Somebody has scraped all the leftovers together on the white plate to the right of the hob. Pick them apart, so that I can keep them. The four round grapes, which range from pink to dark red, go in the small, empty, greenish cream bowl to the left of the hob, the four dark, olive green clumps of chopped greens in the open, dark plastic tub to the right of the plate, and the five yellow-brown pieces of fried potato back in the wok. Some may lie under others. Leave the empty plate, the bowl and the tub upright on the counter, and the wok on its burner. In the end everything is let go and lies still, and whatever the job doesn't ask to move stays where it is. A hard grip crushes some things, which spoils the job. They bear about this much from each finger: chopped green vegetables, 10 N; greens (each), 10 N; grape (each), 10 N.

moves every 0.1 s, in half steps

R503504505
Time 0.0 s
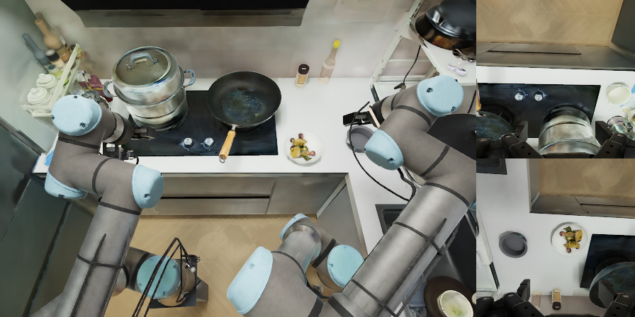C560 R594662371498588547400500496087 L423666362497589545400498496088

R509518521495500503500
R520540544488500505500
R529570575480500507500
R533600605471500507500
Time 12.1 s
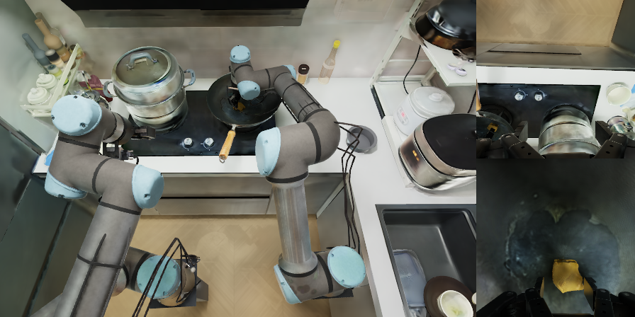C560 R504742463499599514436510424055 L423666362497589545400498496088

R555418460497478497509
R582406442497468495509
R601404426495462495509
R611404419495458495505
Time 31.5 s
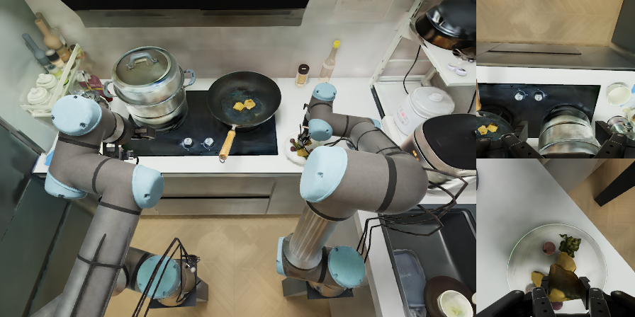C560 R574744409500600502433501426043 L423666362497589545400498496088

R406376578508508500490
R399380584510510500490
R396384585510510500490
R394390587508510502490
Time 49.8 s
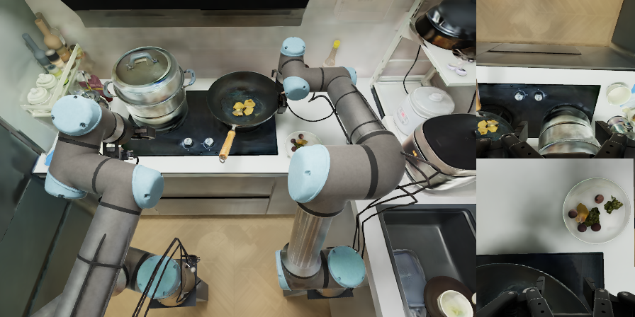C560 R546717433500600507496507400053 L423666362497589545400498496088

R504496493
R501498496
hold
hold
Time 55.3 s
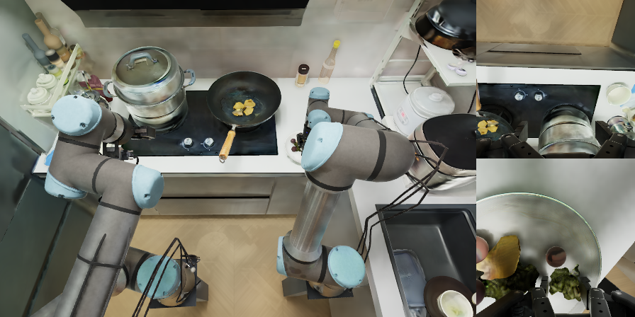C560 R581763398501594466563473427044 L423666362497589545400498496088

R494502507509506506500
R494502507509506506500
R494502507509506506500
R494500507507504506500
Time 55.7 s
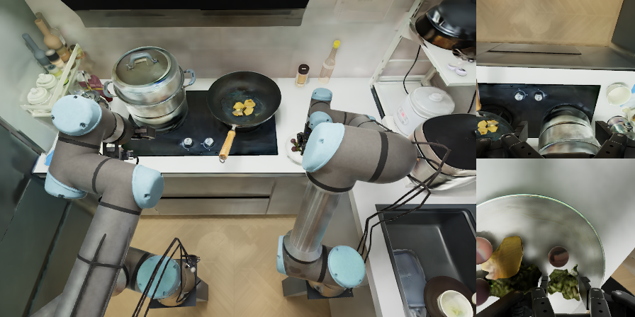C560 R580763398498595469562477425044 L423666362497589545400498496088

R497502505505504503500
hold
hold
R500502500
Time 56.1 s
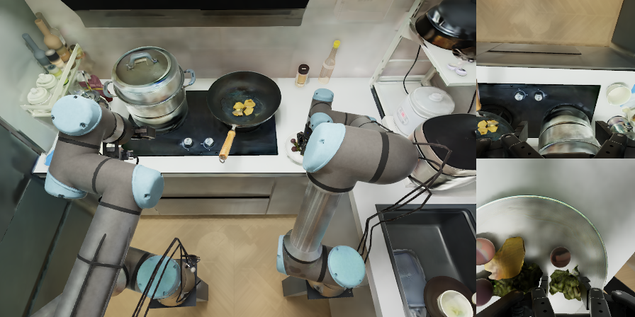C560 R580763399496596471562479424044 L423666362497589545400498496088

R500500500502500500493
R500500500500500500493
R500498500500500500493
R500498502
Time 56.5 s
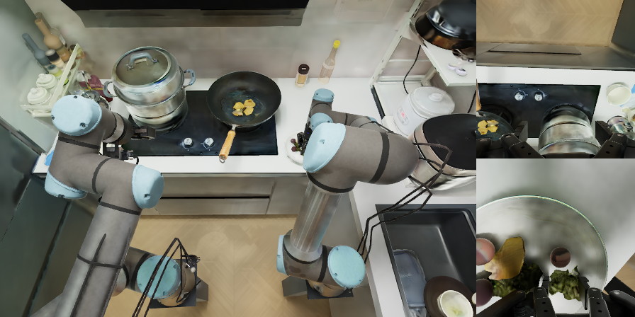C560 R580763399496596471561479424039 L423666362497589545400498496088

hold
hold
hold
hold
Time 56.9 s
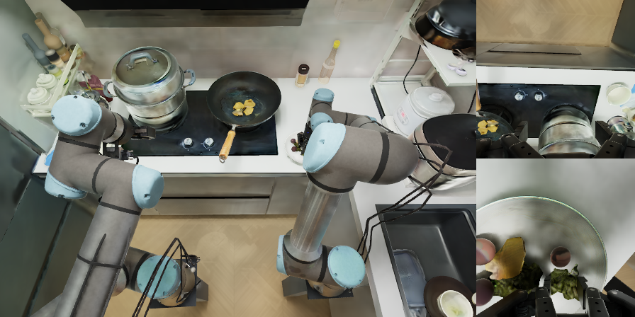C560 R580763399496596471561479424037 L423666362497589545400498496088

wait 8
R501490502
R500480506
R500462506
R500448506
R514426520509512498500
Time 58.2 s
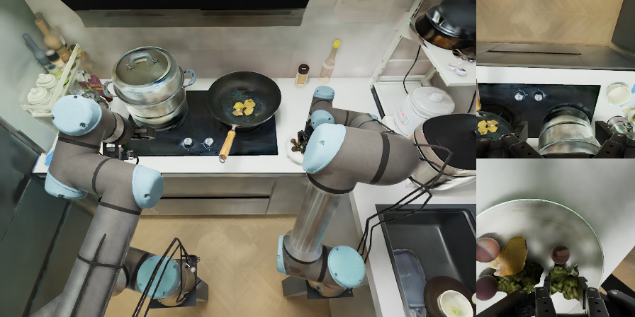C560 R580760400496596471561479424037 L423666362497589545400498496088

R529412532518522494500
R547404551525534492500
R561404563529540491500
R572406576532544489500
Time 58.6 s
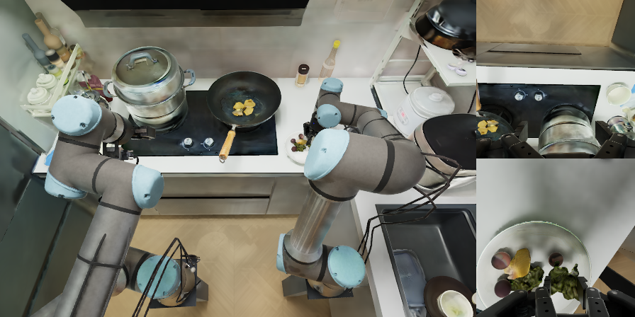C560 R585749405496598479551484416037 L423666362497589545400498496088

R579410582533546490500
R582414584534548488500
R585416587534548488500
R566436566527538492500
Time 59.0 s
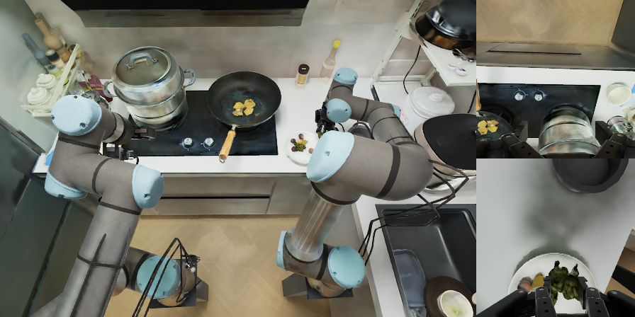C560 R594740415498600493533494406037 L423666362497589545400498496088

R544454546518526494500
R526472527511514497500
R513484514506508500500
R506490508
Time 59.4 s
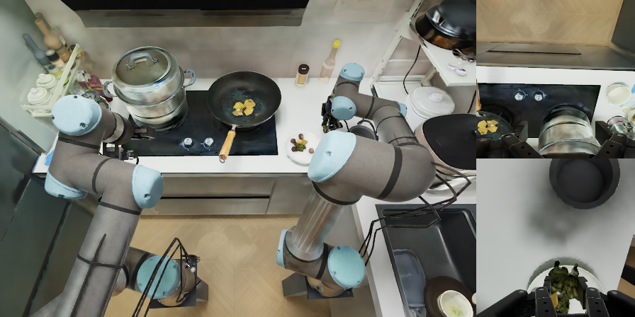C560 R598736419500600499525499403037 L423666362497589545400498496088

R503492505
R501494502
R500496502
hold
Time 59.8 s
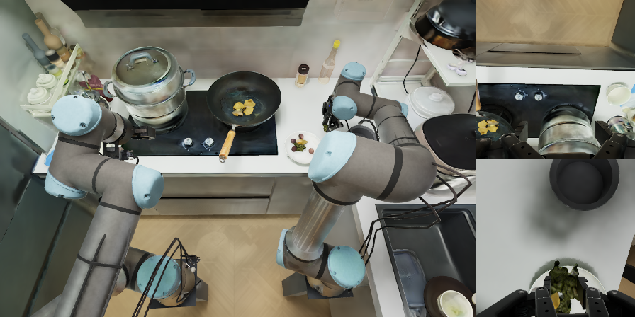C560 R599735419500600500524500403037 L423666362497589545400498496088

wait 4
R520508501501506496500
R572524510503526488500
R645546516505554479500
R713568512507580471500
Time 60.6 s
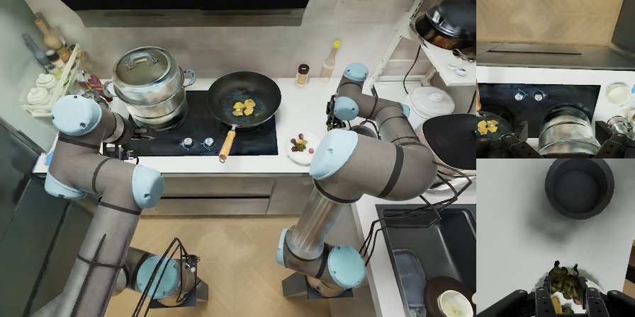C560 R606737421504600501515501401037 L423666362497589545400498496088

R759578505511598466500
R712564500509580471500
R703560489511576474500
R661548485509560480500
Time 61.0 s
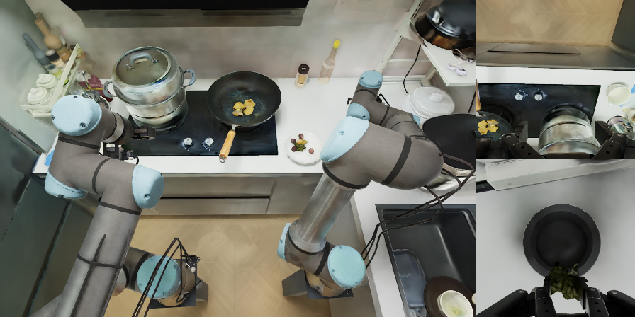C560 R633744421517599502480505402037 L423666362497589545400498496088

R613534485506544485500
R573524489504528491500
R539514491501516494500
R520510495500508498500
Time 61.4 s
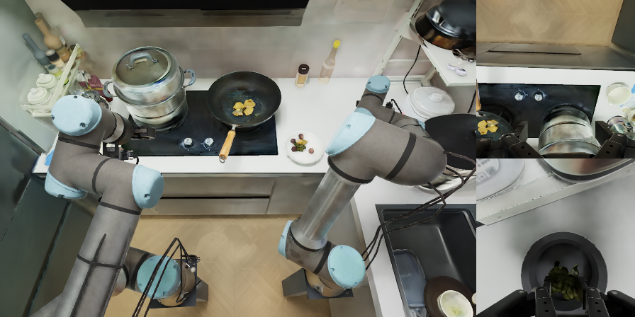C560 R644747420522598501467509406037 L423666362497589545400498496088

R509506496
R505506497
R502504499
hold
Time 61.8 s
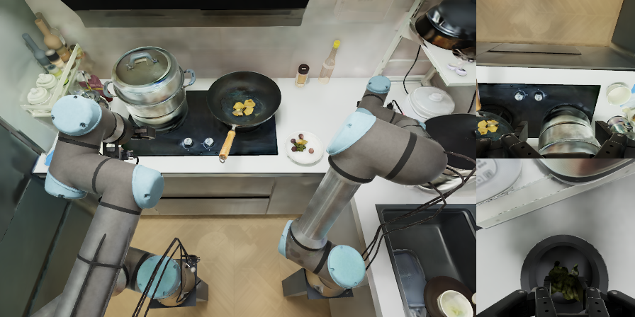C560 R645748420522598501466509406037 L423666362497589545400498496088

hold
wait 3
R496512501
R493522504
R490534506
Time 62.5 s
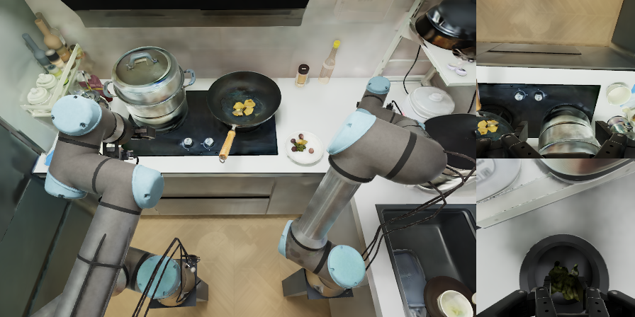C560 R645749420522598501466509406037 L423666362497589545400498496088

R490540508
R488544507
R488546507
R488548507
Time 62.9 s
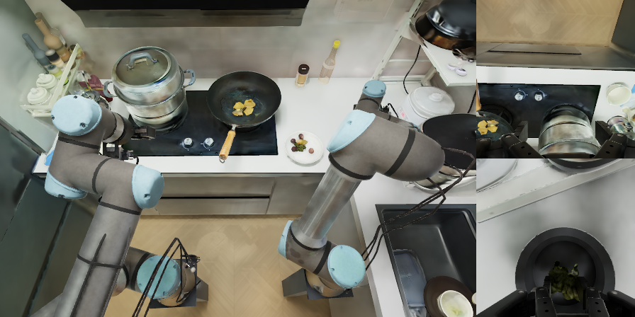C560 R643754421522598501466509406037 L423666362497589545400498496088

R488548507
R492542506
R497536505
R499528504500500498511
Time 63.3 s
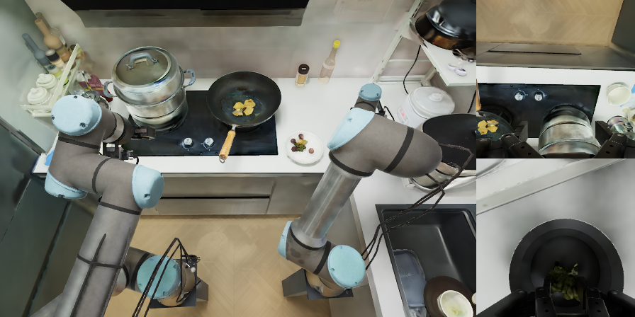C560 R642760421522598501466509406037 L423666362497589545400498496088

R501520502500500498511
R501510502500500500511
R500504500500500500511
R490456500500500500506
